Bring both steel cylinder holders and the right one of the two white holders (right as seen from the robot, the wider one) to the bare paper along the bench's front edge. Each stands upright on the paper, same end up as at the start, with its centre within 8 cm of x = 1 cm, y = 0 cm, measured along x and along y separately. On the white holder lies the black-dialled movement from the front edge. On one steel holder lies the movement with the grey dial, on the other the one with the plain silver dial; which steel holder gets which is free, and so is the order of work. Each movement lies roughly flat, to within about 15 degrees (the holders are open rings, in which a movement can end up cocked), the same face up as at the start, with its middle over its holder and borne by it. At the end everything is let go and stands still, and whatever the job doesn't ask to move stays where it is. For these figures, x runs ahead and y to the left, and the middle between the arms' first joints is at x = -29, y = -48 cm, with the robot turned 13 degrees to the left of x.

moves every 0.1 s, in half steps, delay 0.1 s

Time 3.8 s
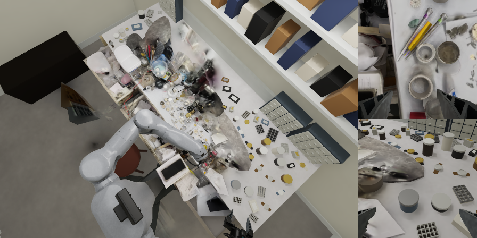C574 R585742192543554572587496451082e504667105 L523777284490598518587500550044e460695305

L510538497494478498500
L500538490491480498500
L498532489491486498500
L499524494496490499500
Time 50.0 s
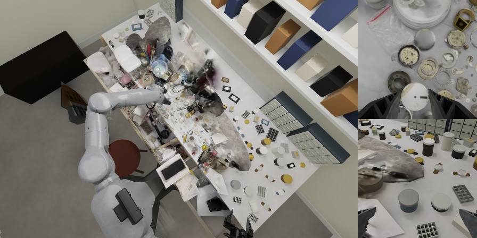C574 R585742192543554572587496451082e504667105 L476781365509598519591500458027e411678321

L474498481500478500500
L486498489500488500500
L489498492500492500500
L489498492500488500500
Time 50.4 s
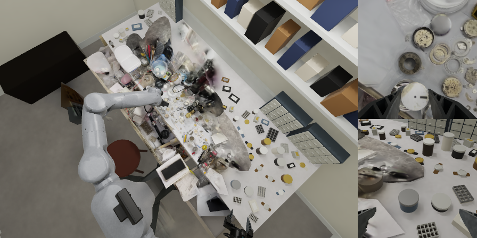C574 R585742192543554572587496451082e504667105 L471781361506598519595500469027e406677320

L487500490500488500500
L490500493501490498500
L489498494501492498500
L489498494500492500500
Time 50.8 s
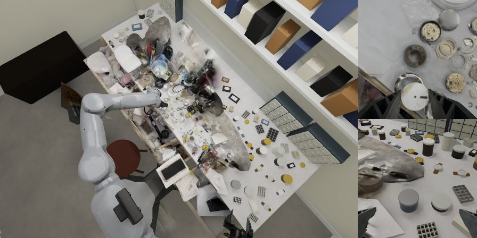C574 R585742192543554572587496451082e504667105 L469781359505598520597500476027e404677320

L491498496500492500500
L494500495500492500500
L494500498
hold
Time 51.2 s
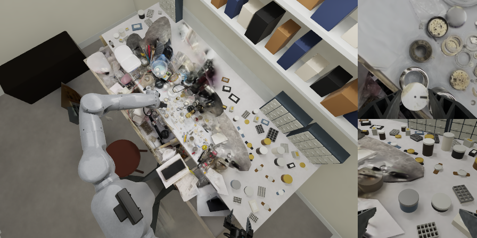C574 R585742192543554572587496451082e504667105 L468781358504598520598500481027e403677320

hold
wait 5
L502504507
L503508512
L505510514
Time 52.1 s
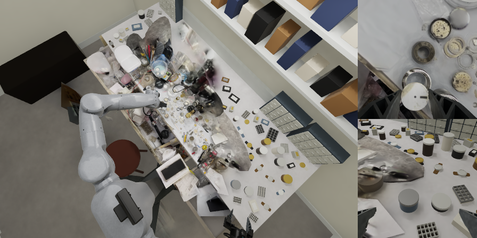C574 R585742192543554572587496451082e504667105 L467782359504598520598500482027e403677320

L504510511
L504508508
L503510502
L503512500
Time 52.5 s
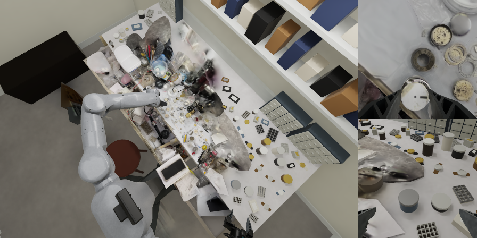C574 R585742192543554572587496451082e504667105 L468783361504598520598499482027e405678320

L501512498
L500510500
L500508500
L500504500502502501514
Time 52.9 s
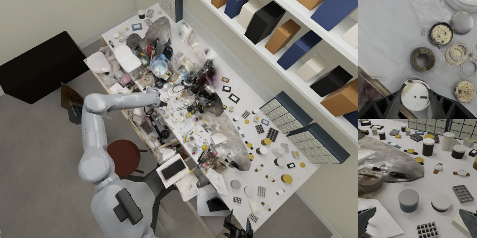C574 R585742192543554572587496451082e504667105 L468785361504598520598499482027e406679320

L500502500502502501509
L501502498500502500505
hold
hold
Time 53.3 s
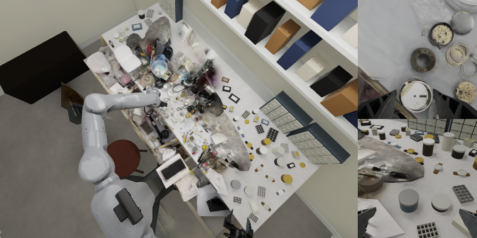C574 R585742192543554572587496451082e504667105 L468785361504598521598500482036e406679320

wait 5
L500486500
L500470500
L529470492500492500500
L558478483500488500500
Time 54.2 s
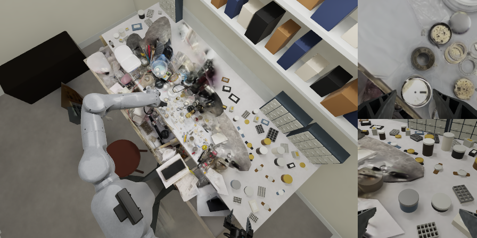C574 R585742192543554572587496451082e504667105 L468782361503598520598501482036e406678320

L574484475500490497500
L571488478501488498500
L570494477500488500500
L575498474498488499500
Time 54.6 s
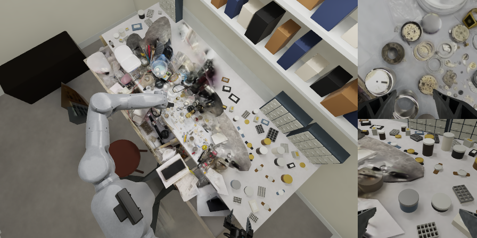C574 R585742192543554572587496451082e504667105 L481780356501598521600500491036e414679321

L552500481500492500500
L552500481500492500500e537524498
L561500478500488500500e545530494
L570502473500488497500
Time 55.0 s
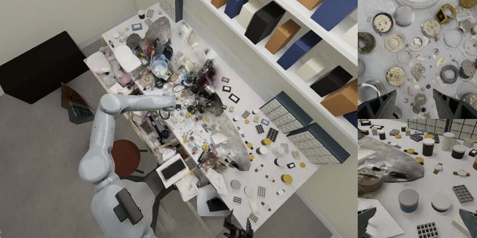C574 R585742192543554572587496451082e504667105 L492779353500598521600501499036e424682321

L551502478498492499500
L536508485498494499500
L533514490500492500500
L530516487500492500500e528530489
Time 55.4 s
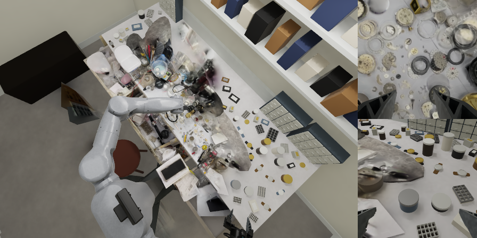C574 R585742192543554572587496451082e504667105 L502781349499598521600500505036e432685320

L525514486e521530488
L518514489498496499500
L515508494498496499500
L514504495
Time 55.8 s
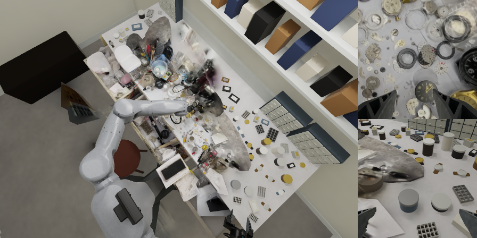C574 R585742192543554572587496451082e504667105 L507783347499598521600500508036e437690318

L512504494500496500500
L510506493
L509506494e509518492
L508506496499496502500e509520492
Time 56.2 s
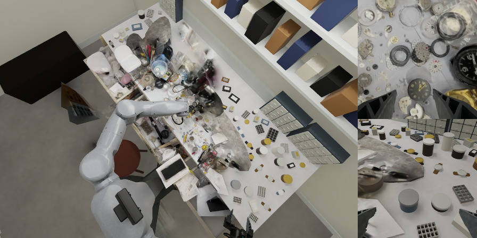C574 R585742192543554572587496451082e504667105 L509784347498598522600500509036e439691317

L506506495
L505502496
hold
hold
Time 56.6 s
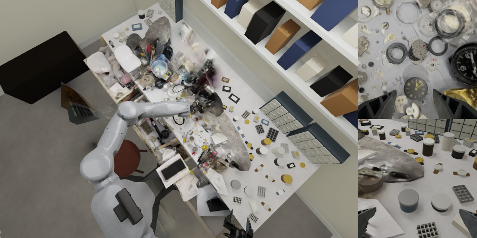C574 R585742192543554572587496451082e504667105 L510785346497598521599500511036e440693316

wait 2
L499504502494496498500
L499508502487490498500
L500506503490492497500
L502508501490492497500
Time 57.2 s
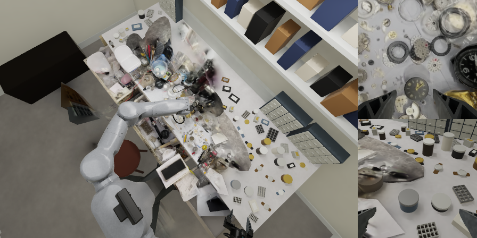C574 R585742192543554572587496451082e504667105 L510786347498599516599500514036e441693316

L502510497487492498500
L500508500491492498500
L501508498e502522491
L501512498e500524490
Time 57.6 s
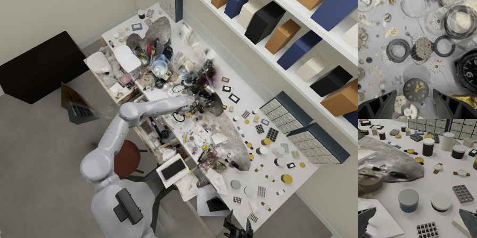C574 R585742192543554572587496451082e504667105 L510787347498599510598500519036e442695315

L502514494
L500512497
L501508498
L501508498
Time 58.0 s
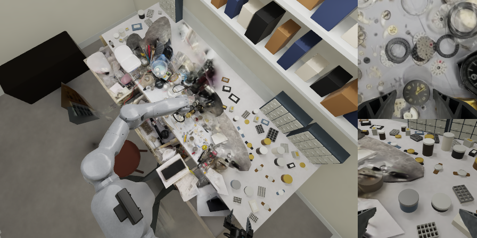C574 R585742192543554572587496451082e504667105 L510789346498600509598500520036e442698313

L503510500
L500510500
L500508500
L500506500
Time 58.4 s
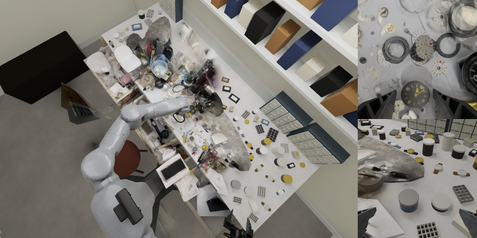C574 R585742192543554572587496451082e504667105 L510791346498600509598500520036e443698313

L500506500
L498506499
L498506499e499512494
L500504500e499512494
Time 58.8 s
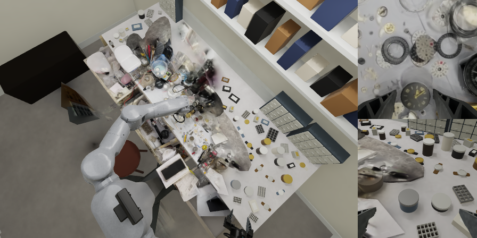C574 R585742192543554572587496451082e504667105 L510792347498600509598500520036e443699313

L500500500
hold
hold
hold
